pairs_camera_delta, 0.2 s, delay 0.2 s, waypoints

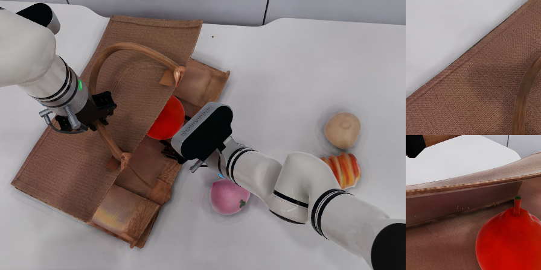R -43 -3 947, -52 -24 82, 68 -70 22, 55. L -167 -22 825, 9 22 97, 89 -45 2, 13. Camera 937, 0 -31 -95

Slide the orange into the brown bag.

R: position x=+6 y=+9 z=-1 rotation rx=-1.8 ry=-1.2 rz=+1.0 | L: position x=+0 y=+0 z=+0 rotation rx=+0.2 ry=-0.2 rz=+0.9 grip=-13
